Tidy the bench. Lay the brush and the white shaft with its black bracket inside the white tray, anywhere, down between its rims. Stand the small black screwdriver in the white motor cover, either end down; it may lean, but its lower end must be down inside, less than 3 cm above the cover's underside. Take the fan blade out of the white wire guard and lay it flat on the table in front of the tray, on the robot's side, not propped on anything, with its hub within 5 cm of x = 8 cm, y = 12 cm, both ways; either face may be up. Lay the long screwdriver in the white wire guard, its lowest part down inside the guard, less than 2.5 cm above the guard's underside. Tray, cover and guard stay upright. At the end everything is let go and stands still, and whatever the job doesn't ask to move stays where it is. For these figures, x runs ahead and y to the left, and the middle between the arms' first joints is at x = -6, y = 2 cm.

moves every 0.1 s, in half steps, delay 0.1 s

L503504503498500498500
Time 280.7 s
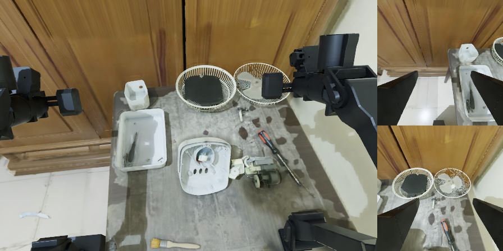C555 R568610362498561579600499504087 L413609348495564576600499507087

L513516511489502496500
L528534523478504495500
L541552530468506493500
L552570531457506493500
L560580530450506495500
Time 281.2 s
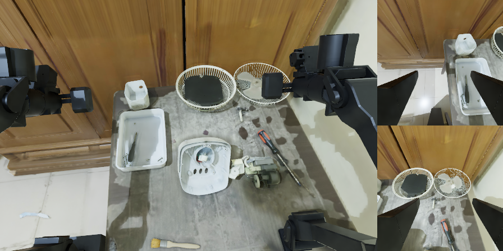C555 R568610362498561579600499504086 L419618352500577564600496504086

L569590526446506498500
L575596516443506500500
L575598506444506504500
L571594497447506510500
L567588489449506511500
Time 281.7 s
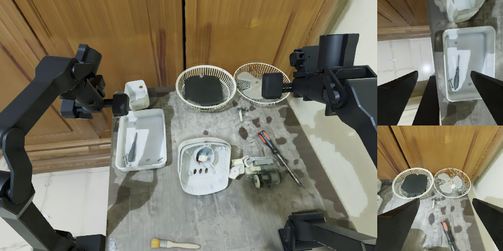C555 R568610362498561579600499504086 L437641357502598520600498500086

L560580483456506512500
L547564481464504512500
L535548484474502512500
L519526492485502507500
L507510496495500503500
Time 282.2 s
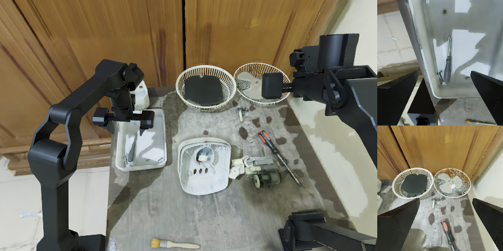C555 R568610362498561579600499504086 L449658353492599487600508496086

hold
hold
hold
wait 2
L500504502500500500460
L500508500500500500460
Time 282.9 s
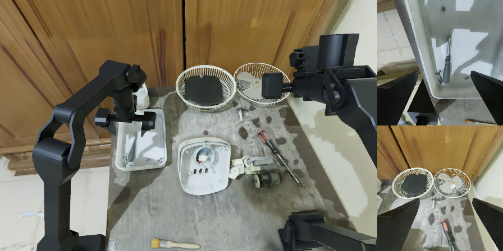C555 R568610362498561579600499504086 L450659353491599486600509496079

L502510498498502500460
L503514495496502501479
L502518498494502501500
L503522497494504501500
L503522497494504501500
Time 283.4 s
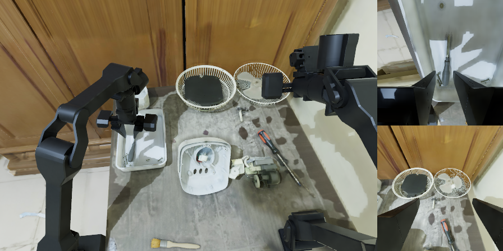C555 R568610362498561579600499504086 L450662353490598484599509494028

L503522497
L502522498496502501500
L502524498
L502524498
L501524496496500501500
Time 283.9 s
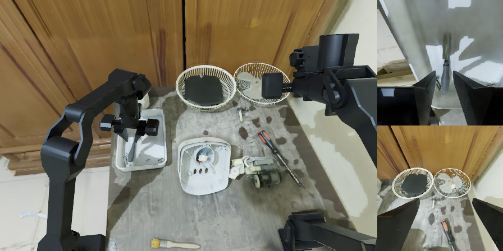C555 R568610362498561579600499504086 L451667352489598481599510492027

L500524500
L498522500
L500516500
L500510500
L500504498500500500473
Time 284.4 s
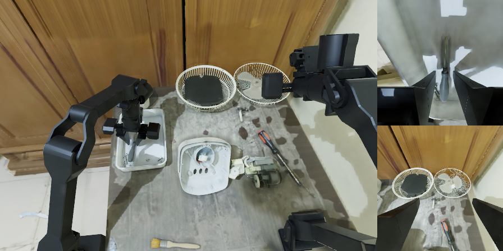C555 R568610362498561579600499504086 L451673352489597481599510492027

L500502498500500500473
L500500500500502500487
L500500500500502500491
L500498500500500500491
L500500500500500500491
L501464504
L500428508
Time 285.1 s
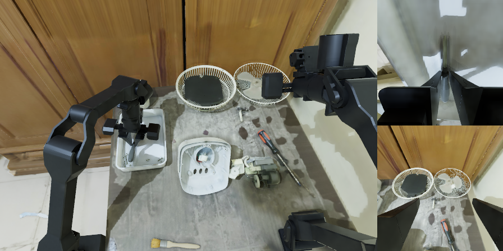C555 R568610362498561579600499504086 L451673352488597480599510492010

L498422527516502497491
L495436544529504493491
L497452560538506494491
L496456566539506493491
L496458566539504493491
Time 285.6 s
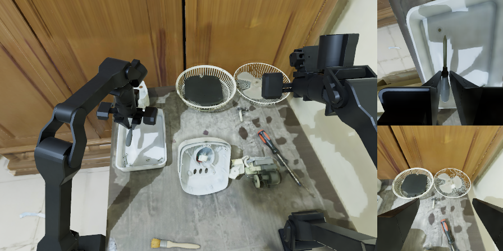C555 R568610362498561579600499504086 L451657361492600500599508490010

L499458568539506491491
L496458566539506491491
L496458566539506493491
L498456566539504493491
L498456566539506493491
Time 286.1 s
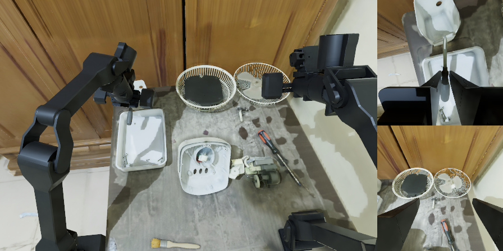C555 R568610362498561579600499504086 L450647378500594534599504488010

L497456568539506491491
L497456568539506491491
L498456566539506491491
L496456566539506493491
L496456566539506493491
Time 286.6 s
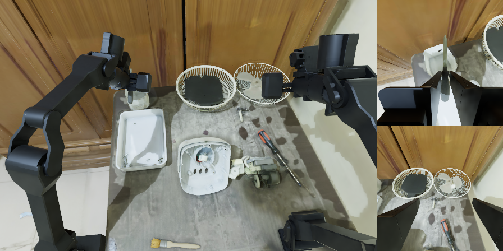C555 R568610362498561579600499504086 L449637394509577563599502484010

L498456566539506491491
L497462560535504492491
L500464553531504493491
L498482529516502497491
L498496509
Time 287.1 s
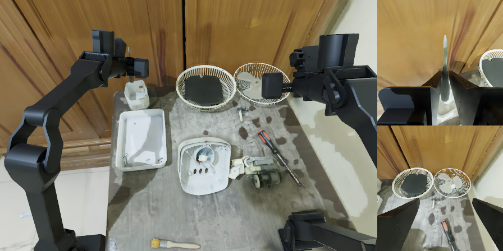C555 R568610362498561579600499504086 L449629408516555582598500481010

L502500500
hold
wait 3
L500510500
L502522500
L500526500
